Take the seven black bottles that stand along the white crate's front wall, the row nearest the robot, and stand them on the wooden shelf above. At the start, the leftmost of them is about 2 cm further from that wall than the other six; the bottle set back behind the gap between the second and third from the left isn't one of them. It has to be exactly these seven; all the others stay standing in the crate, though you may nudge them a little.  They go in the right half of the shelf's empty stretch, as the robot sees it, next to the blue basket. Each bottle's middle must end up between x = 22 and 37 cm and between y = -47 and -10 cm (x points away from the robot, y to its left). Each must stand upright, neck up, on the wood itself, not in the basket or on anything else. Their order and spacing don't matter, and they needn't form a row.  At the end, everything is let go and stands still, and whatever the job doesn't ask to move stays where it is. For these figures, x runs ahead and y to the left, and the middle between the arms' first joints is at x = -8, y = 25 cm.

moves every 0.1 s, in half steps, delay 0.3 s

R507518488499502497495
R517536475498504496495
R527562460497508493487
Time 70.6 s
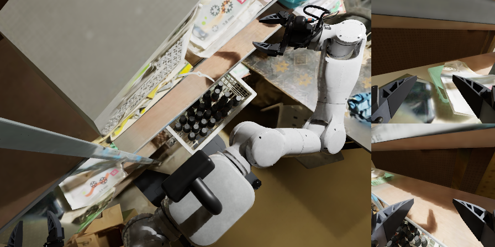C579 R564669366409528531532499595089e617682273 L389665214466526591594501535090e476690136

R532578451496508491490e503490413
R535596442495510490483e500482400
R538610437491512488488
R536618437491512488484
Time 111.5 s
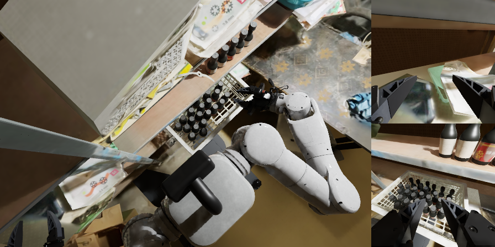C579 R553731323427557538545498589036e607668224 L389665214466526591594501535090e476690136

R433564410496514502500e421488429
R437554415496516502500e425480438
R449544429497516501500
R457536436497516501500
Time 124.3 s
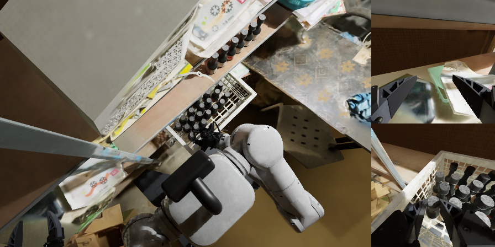C579 R509766288428563528535499594027e593682214 L389665214466526591594501535090e476690136

R532426510491478515490
R550412526490468520490
R553398528489464526490
R562392540495470520490
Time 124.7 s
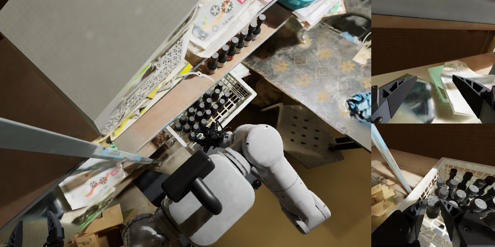C579 R512755288422559519528507596026e598678217 L389665214466526591594501535090e476690136

R564388546498478515490
R571408569501498503490
R582434592506514490490
R588444598508522486490
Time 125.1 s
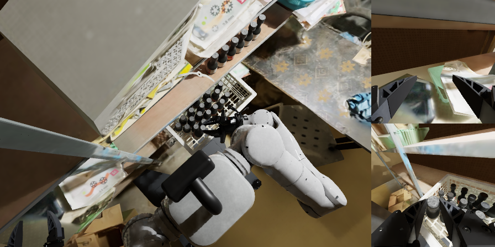C579 R523732294410544497505517598026e607675227 L389665214466526591594501535090e476690136

R588444598508526486490
R591444597507526488490
R592444595506526490490
R593444594505526491490
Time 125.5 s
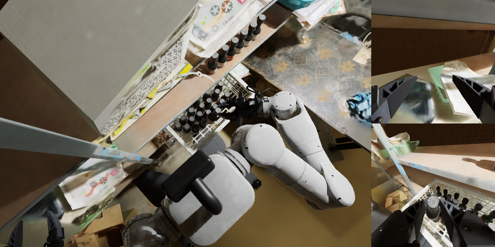C579 R540719313414550511520513597026e611672231 L389665214466526591594501535090e476690136

R594442592505526491490
R596442589504526493490
R596440589503526495490
R598440590503526495490
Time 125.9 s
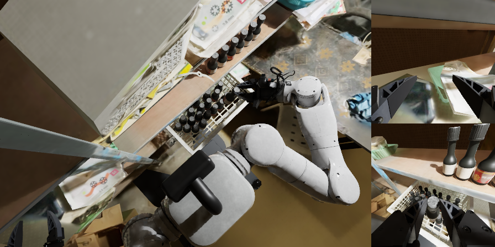C579 R558708332421555528539508592026e614670236 L389665214466526591594501535090e476690136

R596440589505526496490
R596440589505526496490
R596438589505526496490
R595438590505526496490
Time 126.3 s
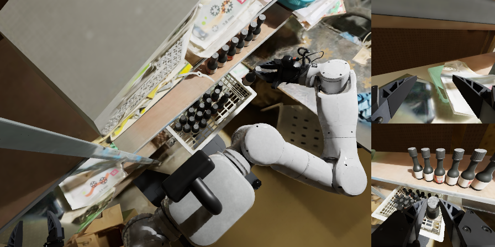C579 R578697350430557544556505583026e618667244 L389665214466526591594501535090e476690136

R595438590505526496490
R557450602502522497490
R520462617500520496490
R468482607499510497490
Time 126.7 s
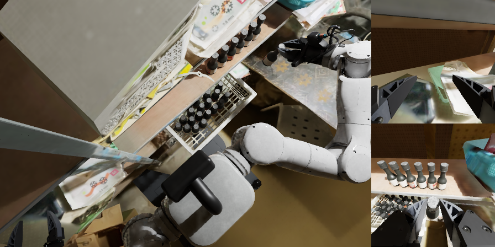C579 R598685367442558557571502570026e621663256 L389665214466526591594501535090e476690136

R441494593499504497490
R433502576
R439504566498500499490
R455510552
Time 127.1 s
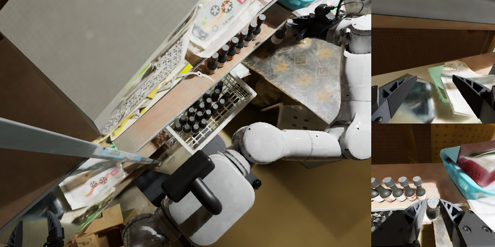C579 R597681389450560563578500562026e622660272 L389665214466526591594501535090e476690136

R461514542497500498490
R477516526
R483516513497498498490
R494510506
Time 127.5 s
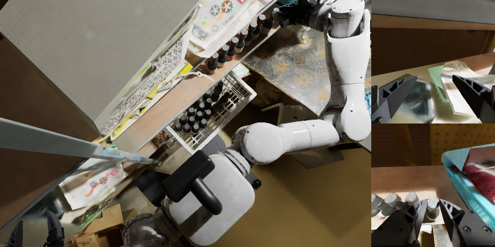C579 R588684400452562562579500561026e621660282 L389665214466526591594501535090e476690136

R496502502
hold
hold
R500502500500500500514
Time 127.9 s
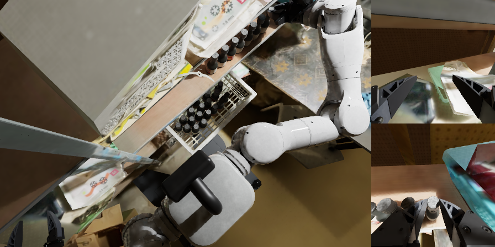C579 R586685401452563561579500562026e620660286 L389665214466526591594501535090e476690136

R500502500500500500511
R500502500500500500508
hold
hold
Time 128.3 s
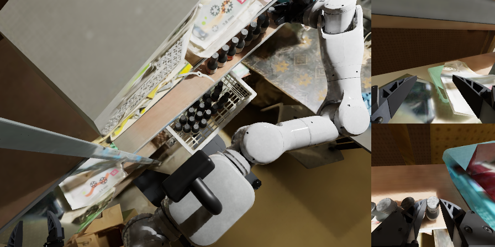C579 R586686401452563561578500562036e620660285 L389665214466526591594501535090e476690136

hold
R508498486502496501500
R516496474502492501500
R533494457503490502500
R540488445505486503500
R551490435504484505500
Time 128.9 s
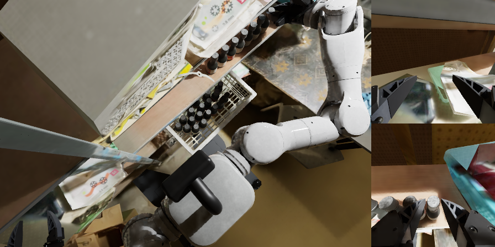C579 R587686399449562560576500565036e620660283 L389665214466526591594501535090e476690136

R551488431504482505500
R549490438502486504500
R543492449502490504500
R532494463503492502500
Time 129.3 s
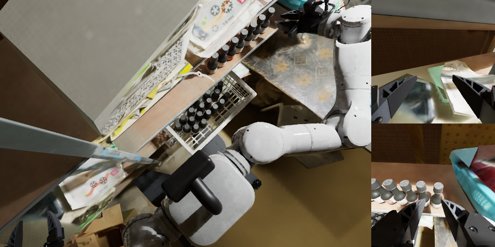C579 R594683386439558554567500574036e622659275 L389665214466526591594501535090e476690136

R525496471502494501500
R512496484
R508498495e500488496
Re499488497
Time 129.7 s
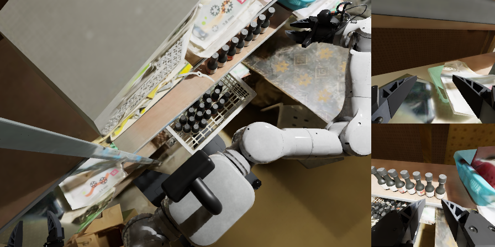C579 R600682377435556551561500579036e622658271 L389665214466526591594501535090e476690136

hold
hold
hold
hold
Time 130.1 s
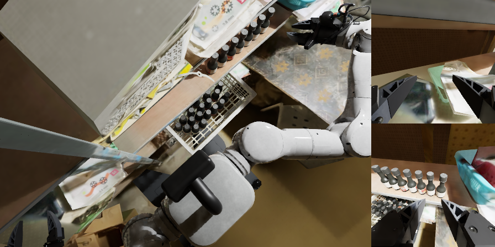C579 R601682377435556550561500579036e622657270 L389665214466526591594501535090e476690136

hold
hold
hold
hold
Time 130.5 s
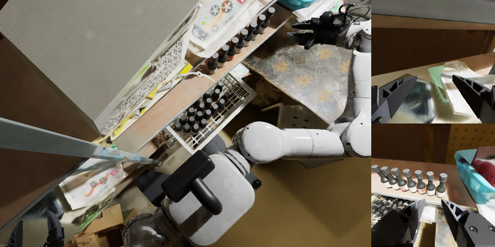C579 R601682377435556551561500579036e622657270 L389665214466526591594501535090e476690136

hold
hold
hold
hold
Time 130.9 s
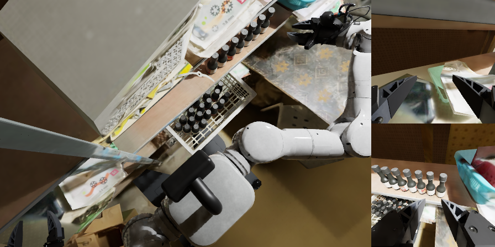C579 R601682377435556551561500579036e622657270 L389665214466526591594501535090e476690136

hold
hold
hold
hold
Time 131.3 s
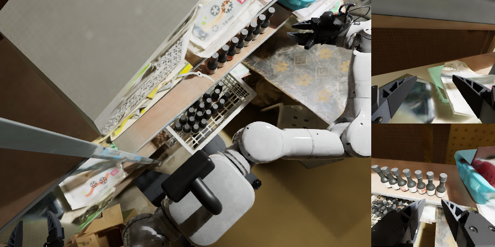C579 R601682377435556551561500579036e622657270 L389665214466526591594501535090e476690136

done
